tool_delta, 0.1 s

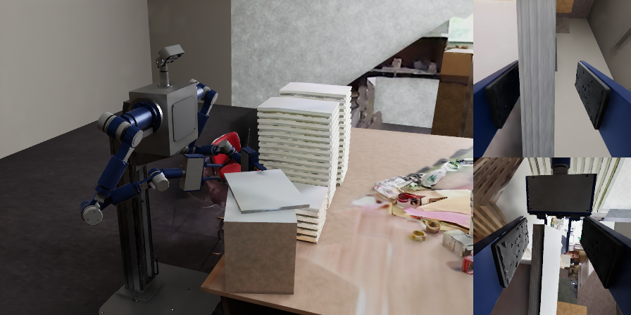R -82 719 1790, 81 18 55, 15 -98 10, 48. L 116 738 1799, 45 0 -89, 0 -100 0, 48. Camera 1054, 0 34 94, 100 0 0

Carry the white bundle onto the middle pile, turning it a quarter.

R490491515491489502500 L500500500500500500499
